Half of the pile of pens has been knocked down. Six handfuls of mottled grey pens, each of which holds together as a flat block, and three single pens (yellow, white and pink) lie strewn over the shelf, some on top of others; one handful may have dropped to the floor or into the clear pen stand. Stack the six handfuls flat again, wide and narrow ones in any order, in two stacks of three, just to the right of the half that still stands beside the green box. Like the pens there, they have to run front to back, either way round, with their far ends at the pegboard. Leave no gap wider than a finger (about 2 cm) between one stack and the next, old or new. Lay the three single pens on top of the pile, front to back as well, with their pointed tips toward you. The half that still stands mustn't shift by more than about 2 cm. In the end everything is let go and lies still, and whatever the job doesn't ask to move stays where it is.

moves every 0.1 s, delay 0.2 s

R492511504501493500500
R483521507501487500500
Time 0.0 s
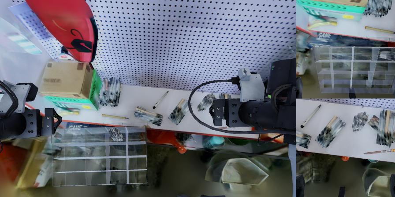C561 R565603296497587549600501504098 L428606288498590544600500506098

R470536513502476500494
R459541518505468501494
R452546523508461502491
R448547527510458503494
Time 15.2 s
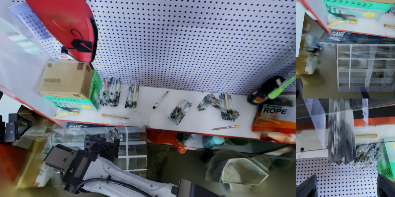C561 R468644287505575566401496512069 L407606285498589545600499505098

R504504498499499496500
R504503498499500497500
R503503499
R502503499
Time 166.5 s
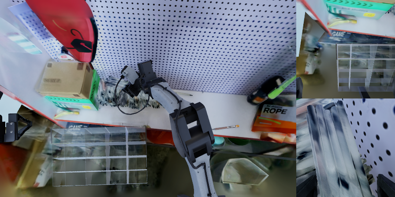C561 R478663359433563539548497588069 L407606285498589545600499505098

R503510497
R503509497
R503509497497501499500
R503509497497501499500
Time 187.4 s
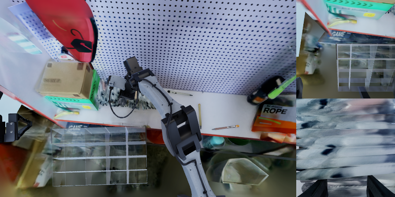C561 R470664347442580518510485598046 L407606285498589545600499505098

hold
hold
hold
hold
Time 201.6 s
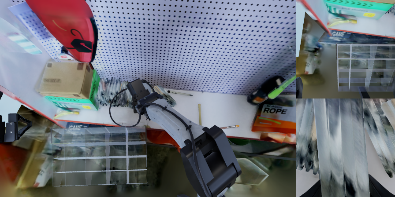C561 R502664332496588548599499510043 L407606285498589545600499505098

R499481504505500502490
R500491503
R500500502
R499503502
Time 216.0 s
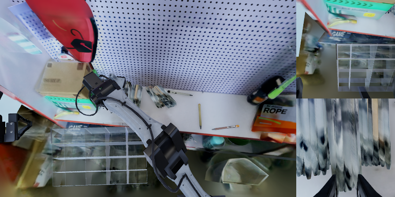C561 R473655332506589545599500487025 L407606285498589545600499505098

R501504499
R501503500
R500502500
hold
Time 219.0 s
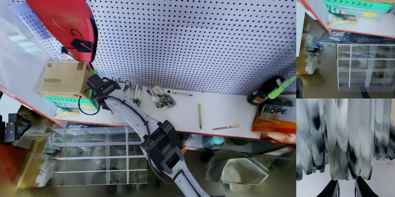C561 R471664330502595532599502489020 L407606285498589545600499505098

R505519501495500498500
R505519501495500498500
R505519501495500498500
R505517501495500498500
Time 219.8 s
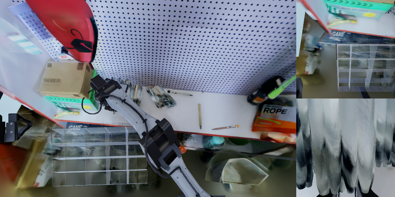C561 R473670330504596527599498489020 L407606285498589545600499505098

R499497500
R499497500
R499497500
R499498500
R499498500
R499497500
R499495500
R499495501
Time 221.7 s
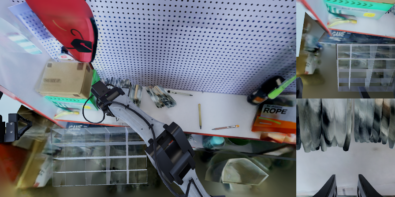C561 R478664322503595532600500492030 L407606285498589545600499505098

R533475509515487507512
R539484511513486508508
R546491510510482509513
R547491508510478512509
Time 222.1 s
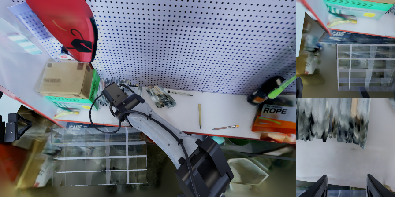C561 R489654320494589545600506502047 L407606285498589545600499505098

R549490508510475513514
R549489507510474515510
R543492510509473514510
R538498512507473514505
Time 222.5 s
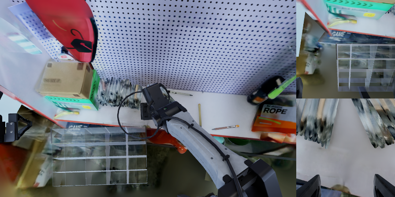C561 R512653320480585548598514515064 L407606285498589545600499505098

R529505514504474512500
R524511514502475511500
R519518515500477510500
R517518518499479510500
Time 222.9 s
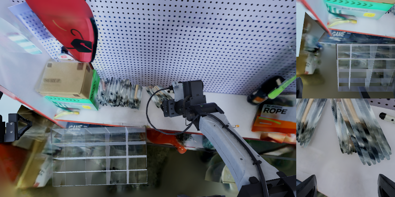C561 R530652325463580548592524531071 L407606285498589545600499505098

R514513516499482509500
R511510513499484508500
R502506506499488507500
R495505500499491506500
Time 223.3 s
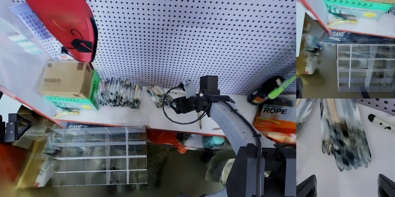C561 R540657331452578541585530543071 L407606285498589545600499505098

R491504497498493505500
R492503499498495504500
R493504499498496504500
R493503501498497504500
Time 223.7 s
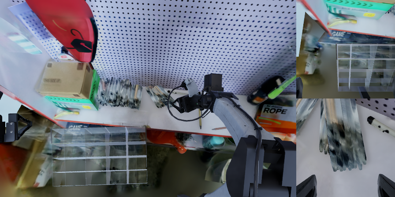C561 R542658331449576539582531548071 L407606285498589545600499505098

R494503501498498504500
R496503500498498502500
R498501500
hold
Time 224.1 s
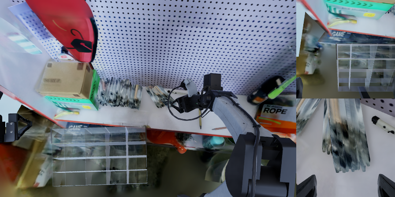C561 R540658331446576537580533550071 L407606285498589545600499505098

hold
hold
hold
R498507503501499501500
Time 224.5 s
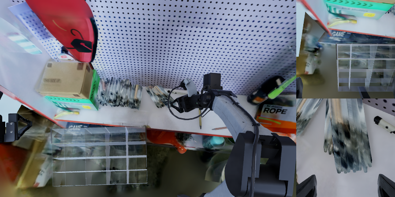C561 R540659331444575535579535550071 L407606285498589545600499505098

R496512506501497502500
R492519510502495504500
R490523513503493505500
R487519514504494504500
R486515514505495503500
R484509513506496502500
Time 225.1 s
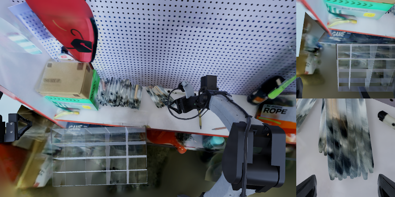C561 R538666333440574531576539552071 L407606285498589545600499505098

R484507513505497501500
R485507512504499501500
R487508511503500500500
R491505508502501500460
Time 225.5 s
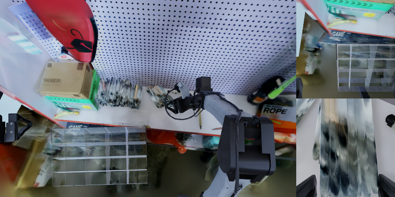C561 R534671336438572530573539556071 L407606285498589545600499505098

R495502506502501500460
R498500504501501500460
R498500504501501500460
R498500504501501500460
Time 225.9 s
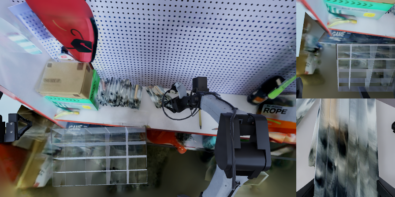C561 R532672337437572531572538558057 L407606285498589545600499505098

R498500504
R498500504
R498500504
R499500504
R499500504
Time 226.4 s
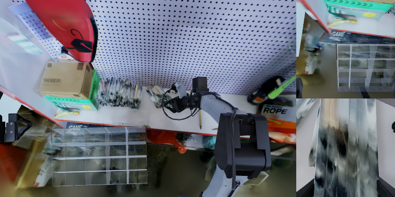C561 R532672337437572531572539557057 L407606285498589545600499505098

R499500504
R499500504
R499500504
R499500504
R499500504
R499500504
R500500504
R500500504
R499495502503500498490
R499490500503500496490
R499481497504500492490
R498471493505500488490
R492463490506505484490
R489456486506511483490
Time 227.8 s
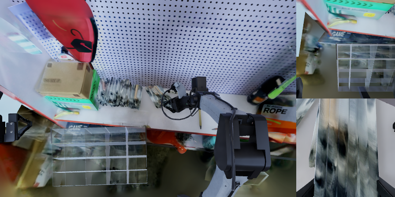C561 R531672337440573531574537557057 L407606285498589545600499505098

R485458483504520483490
R484464485503527483490
R480474489501533484490
R477480493500537485490
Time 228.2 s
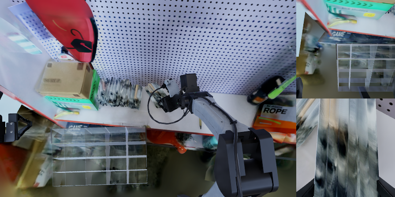C561 R523661334455580539582521553057 L407606285498589545600499505098

R475486499499538488490
R473484507501537491490
R474491513502535494490
R478502511500533494490
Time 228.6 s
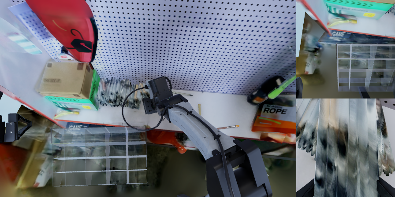C561 R507657330475585547595511530057 L407606285498589545600499505098

R487510508499528494490
R493511509499523494490
R502508508501518494490
R507505509502514494490
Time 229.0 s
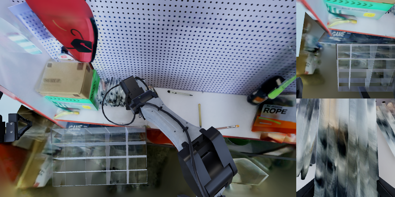C561 R492660334489585551599510506057 L407606285498589545600499505098

R512499506502510494490
R513494505502507495490
R515490504503505495490
R514489504503503495490
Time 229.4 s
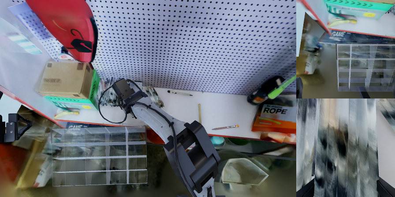C561 R489664335495586550599509495057 L407606285498589545600499505098

R514489504503503494490
R514490503502502494490
R512490503502502495490
R510491503502501497490
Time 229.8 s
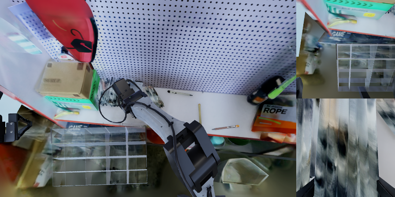C561 R490664335497586551599508493057 L407606285498589545600499505098

R507493502
R504493501
R502493500
R501494500
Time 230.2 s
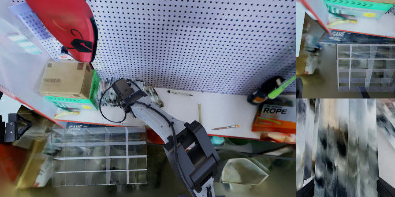C561 R491664336501586552600504491057 L407606285498589545600499505098

R501494500
R500495500
R501497500
hold
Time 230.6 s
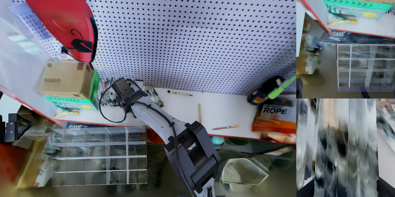C561 R491662336501585552600504492057 L407606285498589545600499505098

R501503499
R500504499
R499504499
R499503499
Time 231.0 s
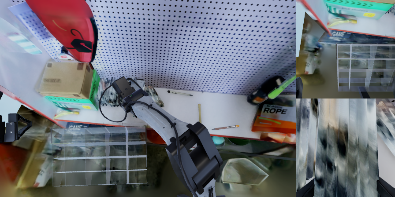C561 R492661336500585553600505492057 L407606285498589545600499505098

R499503499
R499503499
R500503499
R499503499
R499503499
R499502500
R499502500
R497506501
R495511503
R494516504
R493521505
R494525505
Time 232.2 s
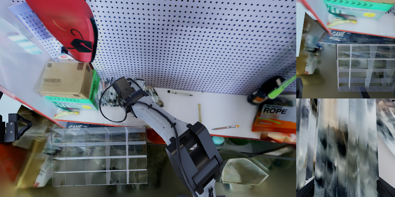C561 R492661336500585553600505492057 L407606285498589545600499505098

R496527504
R497525503
R497522502
R498519501499500500514
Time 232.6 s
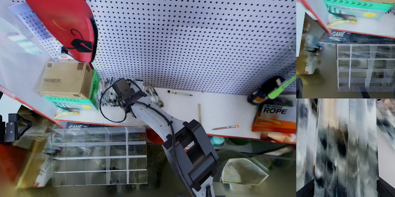C561 R491665337500584554600505492057 L407606285498589545600499505098

R500517501498501500505
R501515500498500500512
R503516498497500499500
R503517496496500499500
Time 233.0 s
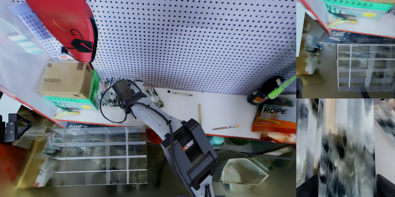C561 R490666338499583555599506492065 L407606285498589545600499505098

R503517495496500498500
R503516495496500498500
R503516495496500498500
R503515495496500498500
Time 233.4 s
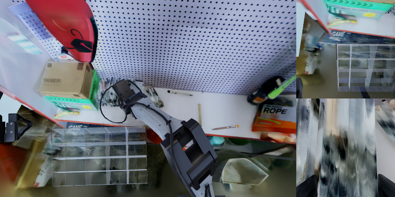C561 R490666339499583556599507492069 L407606285498589545600499505098

R503515496496500498500
R502513497496500499500
R502512497497500499500
R502507497
R501503498
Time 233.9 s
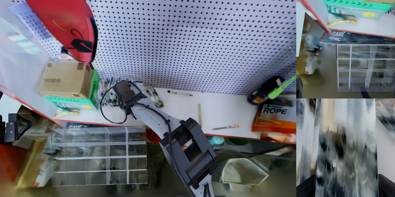C561 R490669338499584554600506492069 L407606285498589545600499505098

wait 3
R500493496
R500487493
R500479488
R500471484
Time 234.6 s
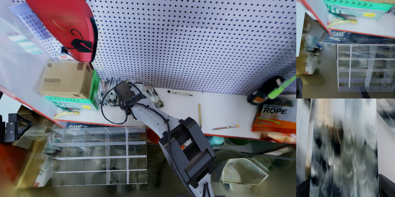C561 R491670337500585553600505492069 L407606285498589545600499505098

R505461479501499500500
R505452477503497501500
R517455480505490500500
R528463485506484499500
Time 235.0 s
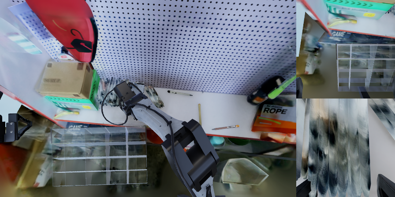C561 R493667334501586551600503492069 L407606285498589545600499505098

R539475490507476498496
R545480500509472498500
R542483507511469500500
R534483511512467502500
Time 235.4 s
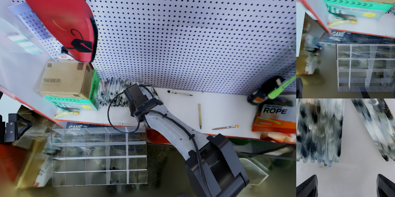C561 R504662326497586550600501505067 L407606285498589545600499505098

R524486514512467503500
R520489516512468504500
R513490514511471504500
R508489512510474504500
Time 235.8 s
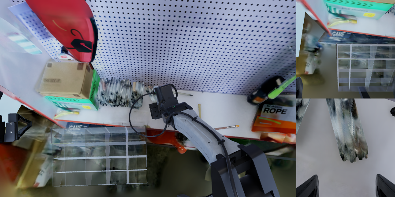C561 R521664327485585550596500528066 L407606285498589545600499505098

R498486509509481503500
R492487506507486503500
R490488504506491502500
R491489504505494502500
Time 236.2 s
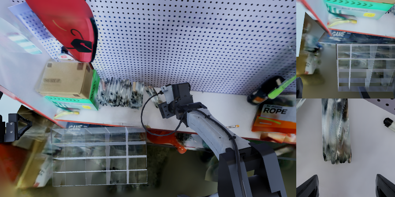C561 R528664330475583550589501545066 L407606285498589545600499505098

R492489504505495502500
R493490504505496502500
R494490504504497502500
R496492503503499501500
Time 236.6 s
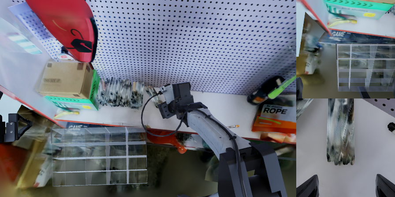C561 R526664330472582549587501549066 L407606285498589545600499505098

R498493501
R499494501
R500494501
R499495501
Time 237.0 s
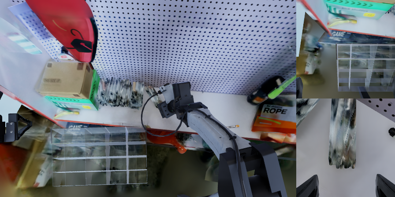C561 R526663331470581551586501550066 L407606285498589545600499505098

R500497500
hold
hold
hold
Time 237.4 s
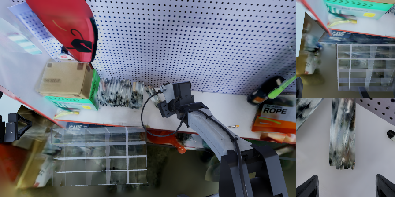C561 R526662331470580552586500550066 L407606285498589545600499505098

hold
R496506503
R493512506499501499500
R489520511498502499500
R487528516496504498500
R489532518496505498500
R491530519497505499500
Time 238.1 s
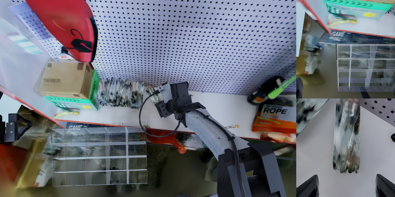C561 R523663332470580551586500551066 L407606285498589545600499505098

R494524518499504499500
R496521518500503500500
R496520516
R496519514
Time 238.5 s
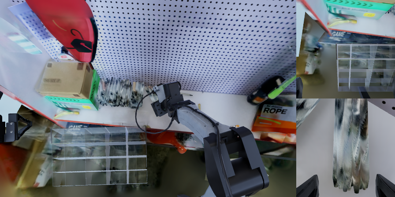C561 R519671336472582549587500549066 L407606285498589545600499505098

R497516511500502499460
R498512508500502499460
R500509507499502499460
R500509506499502500462
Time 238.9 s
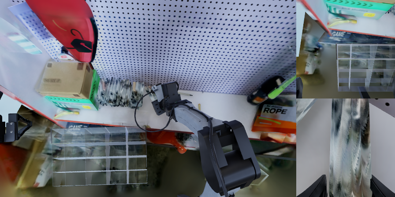C561 R518674338472582550587500549043 L407606285498589545600499505098

R500509506499502500462
R500509505499502500462
R500508505
R500508505
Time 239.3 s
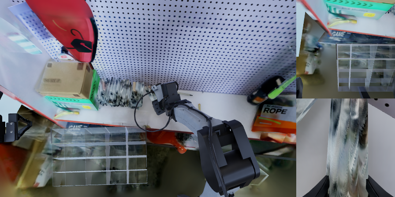C561 R518674339472582550587500548039 L407606285498589545600499505098

R500508505
R499508505
R499508505
R500508505
R499508504
R499508505
R499508505
R499508505
R499508505
R499508505
R499508505
R499503503
R499497501
R499489498
R499480496
R497467492500503500490
R495456489500505500490
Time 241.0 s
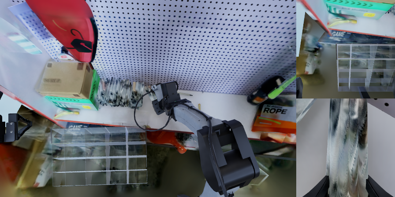C561 R518674339473582550588500548039 L407606285498589545600499505098

R490446490502513500490
R486442492503519501490
R486449492502523501490
R490457492501525501490
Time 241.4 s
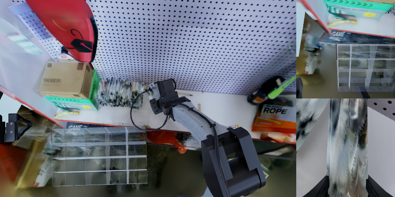C561 R515665336477583550590500543039 L407606285498589545600499505098

R495465493500524500490
R501469493500523499490
R506475496501517499490
R509482497501512499490
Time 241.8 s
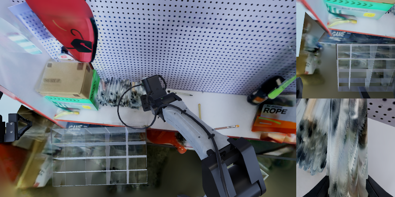C561 R508654333485583554597501526039 L407606285498589545600499505098

R511488498501507499490
R509488500502505499490
R507486501503503500490
R506486502504503500490
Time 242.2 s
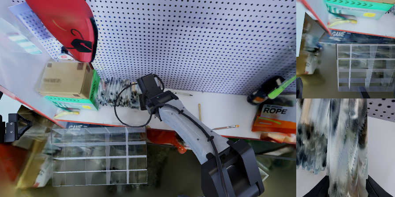C561 R508653332491584553599500516039 L407606285498589545600499505098

R505486502504502500490
R504487502503501500490
R502493501
hold
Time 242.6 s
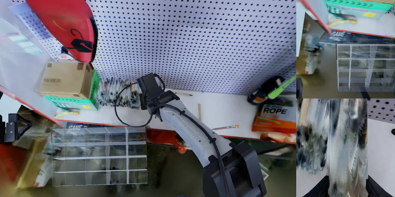C561 R509650332493583555599500514039 L407606285498589545600499505098

hold
hold
R492502502500502500490
R484503504500505500490
R473504506500509500490
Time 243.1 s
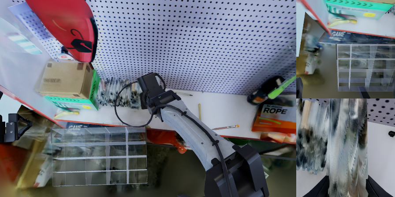C561 R510649332493582556599499513039 L407606285498589545600499505098

R463511506498511500490
R462521504496513499490
R466525503495515498490
R474528504495515497490
